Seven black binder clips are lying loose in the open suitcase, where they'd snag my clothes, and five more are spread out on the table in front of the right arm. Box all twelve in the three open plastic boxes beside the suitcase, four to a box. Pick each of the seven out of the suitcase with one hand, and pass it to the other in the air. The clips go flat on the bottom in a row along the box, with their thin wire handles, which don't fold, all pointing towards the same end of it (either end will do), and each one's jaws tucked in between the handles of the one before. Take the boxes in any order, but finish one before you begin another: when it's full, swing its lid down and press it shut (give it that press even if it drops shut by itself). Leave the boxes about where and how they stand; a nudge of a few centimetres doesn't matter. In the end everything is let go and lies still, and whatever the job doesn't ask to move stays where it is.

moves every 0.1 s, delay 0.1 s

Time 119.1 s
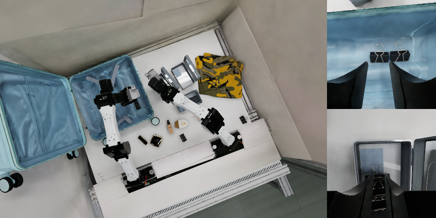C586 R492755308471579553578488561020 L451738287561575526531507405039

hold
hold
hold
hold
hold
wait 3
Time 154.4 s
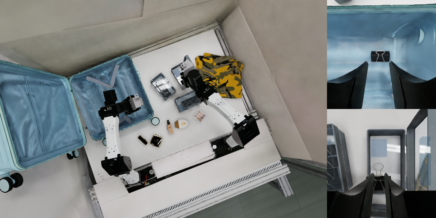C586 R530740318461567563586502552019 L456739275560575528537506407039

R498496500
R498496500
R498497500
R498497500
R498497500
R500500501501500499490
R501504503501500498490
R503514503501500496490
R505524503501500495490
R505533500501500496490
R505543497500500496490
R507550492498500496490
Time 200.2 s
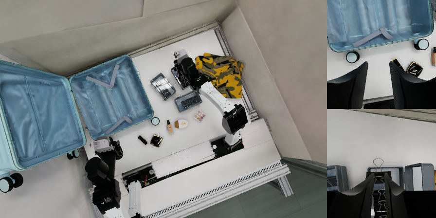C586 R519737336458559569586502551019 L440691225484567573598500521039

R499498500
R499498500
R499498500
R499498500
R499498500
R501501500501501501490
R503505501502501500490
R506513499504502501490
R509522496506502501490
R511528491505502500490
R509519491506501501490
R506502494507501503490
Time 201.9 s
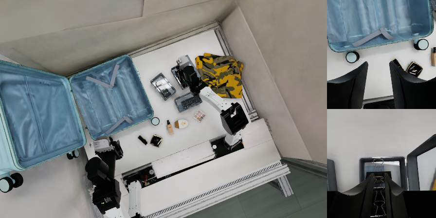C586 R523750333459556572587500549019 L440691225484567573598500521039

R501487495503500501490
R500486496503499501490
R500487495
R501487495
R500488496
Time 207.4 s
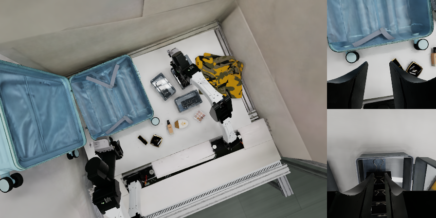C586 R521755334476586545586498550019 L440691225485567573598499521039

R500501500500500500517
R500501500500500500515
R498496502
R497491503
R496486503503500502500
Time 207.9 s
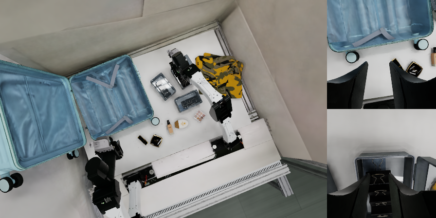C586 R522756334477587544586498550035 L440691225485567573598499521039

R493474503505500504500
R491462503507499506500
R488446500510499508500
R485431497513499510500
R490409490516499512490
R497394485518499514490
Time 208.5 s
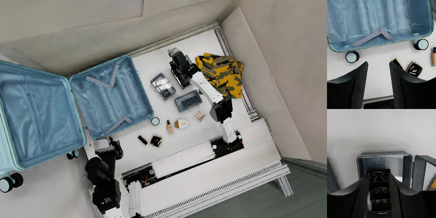C586 R522750333475585546587498550033 L440691225485567573598499521039

R514391487518499513476
R530396492516499512483
R549424505510499509479
R568452517504499504492
R571488523498498500500
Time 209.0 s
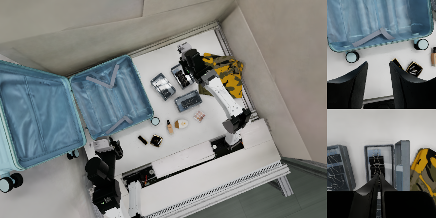C586 R534720332467575557588503548000 L440691225485567573598499521039

R562512521495496497500
R533523511497493498500
R511534505499492499500
R492539498500492500500
R482536496502493501500
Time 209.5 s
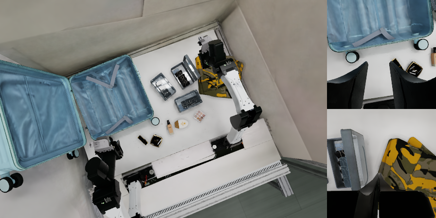C586 R554730336471582550589504545000 L440691225485567573598499521039

R468517494506494502500
R458503492508495503500
R449494486508496503500
R448489484508498503500
R453494482507500503500
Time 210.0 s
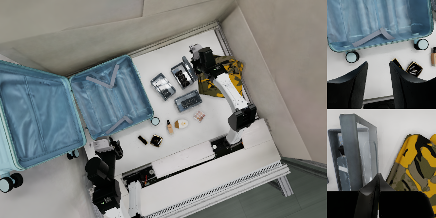C586 R542738331468582547586504551000 L440691225485567573598499521039

R458499483507501502500
R463507484506502502500
R465511487507502503500
R471515492507502503500
R476519495507502503500
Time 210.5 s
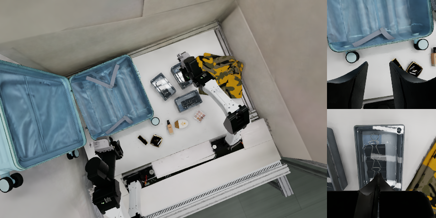C586 R529745322468582547586504552000 L440691225485567573598499521039

R482516501506502503500
R486516503506502503500
R490515503505501502500
R493517500503501501500
R495518497
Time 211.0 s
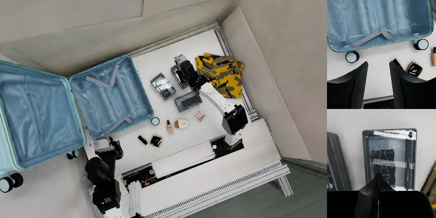C586 R525747324466578553587504550000 L440691225485567573598499521039

R497518494
R498518493
R498518492499499497500
R499518492498499497500
R499518492498499497500
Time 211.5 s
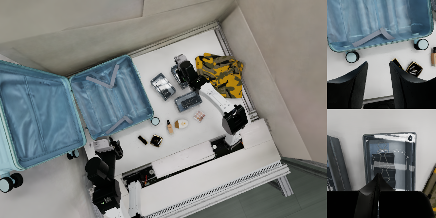C586 R524747325466576555587504549000 L440691225485567573598499521039

R499518491498499497500
R499518491497499497500
R500518491497499497500
R502518490496499497500
R502518490495499497500
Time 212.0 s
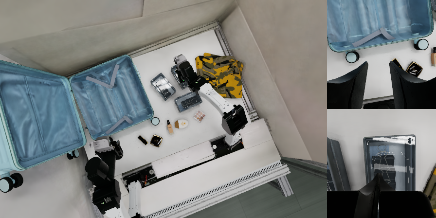C586 R524747325466575557587502549000 L440691225485567573598499521039

R503518489495499497500
R503518489495499497500
R503518489495499497500
R504518489494499497500
R500500500500500500500
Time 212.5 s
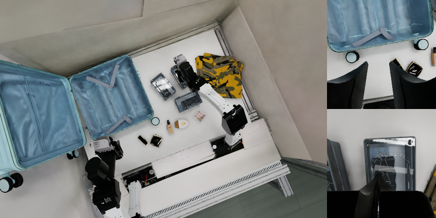C586 R523747326466574558587503549000 L440691225485567573598499521039

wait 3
R499493499
R500486499
R502468496500500500514
R504450493500500500509
R510433485500500501540
R514416480503500503532
R518402475506500505540
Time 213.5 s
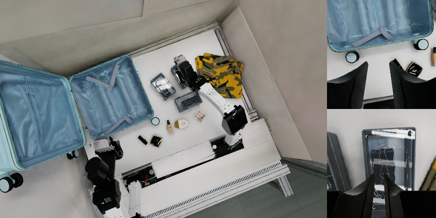C586 R527746321471581551587501549040 L440691225485567573598499521039

R519389473509500507521
R516396477511500508514
R513411481510500508500
R507434488508500507500
R503451494507500506500
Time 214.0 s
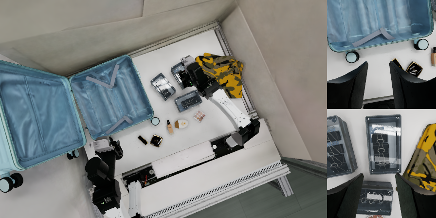C586 R534724312469580552587502549060 L440691225485567573598499521039

R500457499507500506500
R498457501508499507500
R497455503509499507500
R496455504510500508500
R496456504510500507500
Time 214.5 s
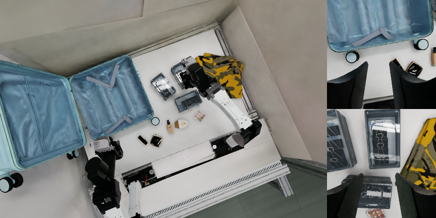C586 R534723311470580552587501549060 L440691225485567573598499521039

R498464502508500506500
R498477502506500504500
R498494501
R498506501
R498510502
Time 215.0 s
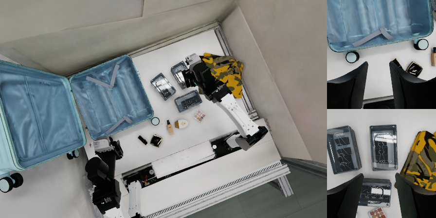C586 R534711311465573558587503549060 L440691225485567573598499521039

R498510502
R499510502
R499510502
R500510501
R500510500
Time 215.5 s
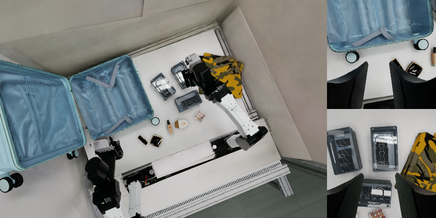C586 R533711312464573559587503549060 L440691225485567573598499521039

R501510500
R501508499
R501505499
hold
hold
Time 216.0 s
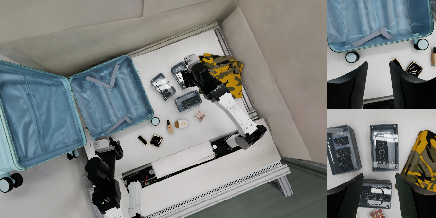C586 R533714312465574557587503549060 L440691225485567573598499521039

hold
hold
hold
hold
hold
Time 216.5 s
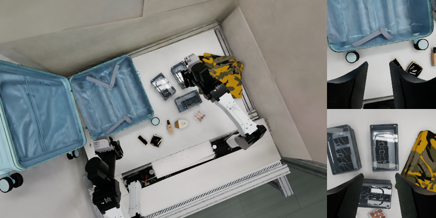C586 R533714312465574557587503549060 L440691225485567573598499521039

hold
hold
hold
hold
hold
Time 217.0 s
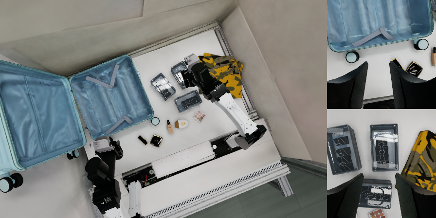C586 R533714312465574557587503549060 L440691225485567573598499521039

hold
hold
hold
hold
hold
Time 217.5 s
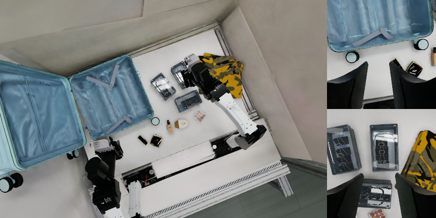C586 R533714312465574557587503549060 L440691225485567573598499521039

done
